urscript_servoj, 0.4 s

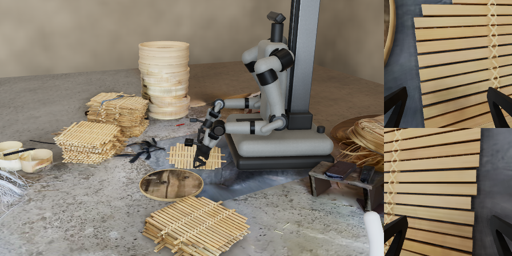R joints 33 14 8 -123 18 60 -9, 397 -192 39, 49 25 -84, -3 -95 -31, 90. L joints 23 14 -9 -114 12 60 -9, 431 91 41, 41 -37 -83, -21 -93 31, 88. Torso joints 11. Base. Camera 560 1964 908, -5 -94 -34, -100 6 0
servoj([0.5794, 0.2503, 0.1312, -2.1487, 0.3055, 1.0501, -0.1618]) # right
rq_move(1) # right
servoj([0.3984, 0.2429, -0.1526, -1.9959, 0.2093, 1.0467, -0.1629]) # left
rq_move(5) # left
set_torso([0.011])
set_base([0.000, 0.000, 0.0000])

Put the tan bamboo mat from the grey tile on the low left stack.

servoj([0.5760, 0.2516, 0.1300, -2.1487, 0.3036, 1.0500, -0.1636]) # right
rq_move(2) # right
servoj([0.3984, 0.2424, -0.1529, -1.9959, 0.2083, 1.0467, -0.1629]) # left
rq_move(2) # left
